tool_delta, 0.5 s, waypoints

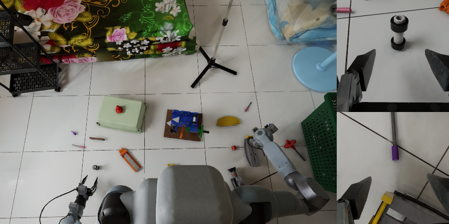R 596 1425 324, 32 92 24, 60 0 -80, 76. L -472 1455 64, 14 50 86, 99 0 -16, 64. Camera 1515, 0 95 32, 100 0 0

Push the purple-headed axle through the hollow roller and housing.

R502497509500500500460 L500501500500500500471
